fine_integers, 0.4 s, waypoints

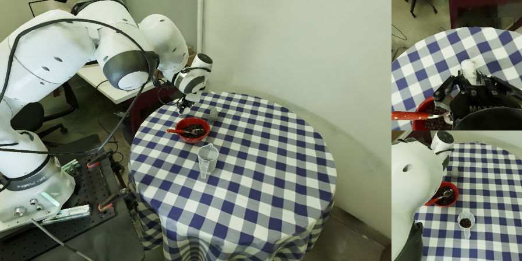R 621 217 46, -12 38 -92, 98 21 -4, 41. Camera 194 -562 672, 41 64 -65, 84 -54 0
62102,21711,4575,-17582,-21580,-3234,4061

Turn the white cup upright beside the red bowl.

63986,23599,3961,-13513,-20280,-5486,35
